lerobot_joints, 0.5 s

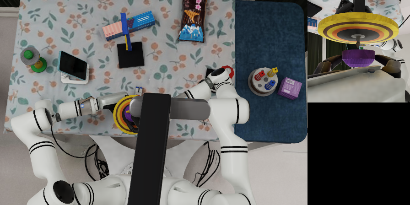R joints 92 -93 -33 -54 -115 104 -40, 277 60 213, 43 76 -48, -87 50 1, 57, tips -3 65 131, -2 140 138, -12 91 82, -30 90 78, -49 95 76. L joints -55 -99 33 -50 99 87 -85, 276 64 111, -70 -71 0, 71 -70 0, 19, tips 15 76 132, 18 120 139, 22 87 83, 39 88 76, 57 95 71. Camera 70 -19 1449, 20 1 -98, 5 -100 0
{"right_j1.pos": 91.9, "right_j2.pos": -92.7, "right_j3.pos": -32.7, "right_j4.pos": -54.4, "right_j5.pos": -115.0, "right_j6.pos": 103.8, "right_j7.pos": -40.1, "right_grip.pos": 54, "right_thumb_x.pos": -3.2, "right_thumb_y.pos": 64.7, "right_thumb_z.pos": 131.2, "right_index_x.pos": -2.3, "right_index_y.pos": 140.4, "right_index_z.pos": 138.3, "right_middle_x.pos": -11.7, "right_middle_y.pos": 90.8, "right_middle_z.pos": 82.0, "right_ring_x.pos": -29.8, "right_ring_y.pos": 90.2, "right_ring_z.pos": 78.1, "right_little_x.pos": -49.0, "right_little_y.pos": 95.4, "right_little_z.pos": 76.0, "left_j1.pos": -55.1, "left_j2.pos": -99.3, "left_j3.pos": 33.0, "left_j4.pos": -50.1, "left_j5.pos": 99.0, "left_j6.pos": 87.2, "left_j7.pos": -84.7, "left_grip.pos": 18, "left_thumb_x.pos": 15.2, "left_thumb_y.pos": 76.3, "left_thumb_z.pos": 131.9, "left_index_x.pos": 18.0, "left_index_y.pos": 119.5, "left_index_z.pos": 138.6, "left_middle_x.pos": 21.6, "left_middle_y.pos": 87.0, "left_middle_z.pos": 83.3, "left_ring_x.pos": 38.6, "left_ring_y.pos": 88.2, "left_ring_z.pos": 76.2, "left_little_x.pos": 56.6, "left_little_y.pos": 94.5, "left_little_z.pos": 71.1}

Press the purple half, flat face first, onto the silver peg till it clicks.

{"right_j1.pos": 89.6, "right_j2.pos": -96.5, "right_j3.pos": -32.8, "right_j4.pos": -50.0, "right_j5.pos": -114.9, "right_j6.pos": 103.7, "right_j7.pos": -39.9, "right_grip.pos": 11, "right_thumb_x.pos": -3.1, "right_thumb_y.pos": 64.5, "right_thumb_z.pos": 131.2, "right_index_x.pos": -2.3, "right_index_y.pos": 140.1, "right_index_z.pos": 138.3, "right_middle_x.pos": -11.7, "right_middle_y.pos": 90.8, "right_middle_z.pos": 81.9, "right_ring_x.pos": -29.8, "right_ring_y.pos": 90.2, "right_ring_z.pos": 78.1, "right_little_x.pos": -49.0, "right_little_y.pos": 95.4, "right_little_z.pos": 76.0, "left_j1.pos": -55.2, "left_j2.pos": -99.2, "left_j3.pos": 32.9, "left_j4.pos": -50.2, "left_j5.pos": 99.1, "left_j6.pos": 87.2, "left_j7.pos": -84.6, "left_grip.pos": 0, "left_thumb_x.pos": 15.3, "left_thumb_y.pos": 75.4, "left_thumb_z.pos": 132.1, "left_index_x.pos": 18.0, "left_index_y.pos": 118.8, "left_index_z.pos": 138.3, "left_middle_x.pos": 21.5, "left_middle_y.pos": 87.0, "left_middle_z.pos": 83.2, "left_ring_x.pos": 38.6, "left_ring_y.pos": 88.2, "left_ring_z.pos": 76.2, "left_little_x.pos": 56.6, "left_little_y.pos": 94.5, "left_little_z.pos": 71.1}
